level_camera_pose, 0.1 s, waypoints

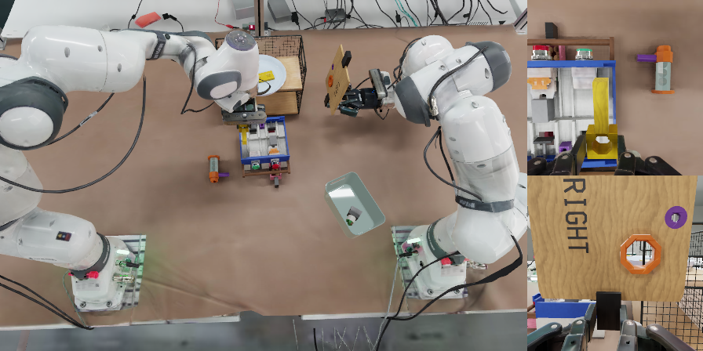R 229 918 693, -100 0 -7, -7 0 100, 26. L -73 882 576, -4 100 -2, -99 -4 -9, 32. Camera 1055, -1 91 40, 100 1 0
R557729423400500493493500600026 L482721394496600498401496491032

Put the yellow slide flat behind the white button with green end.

R557729423400500494494500600000 L488725397500600499401500490000
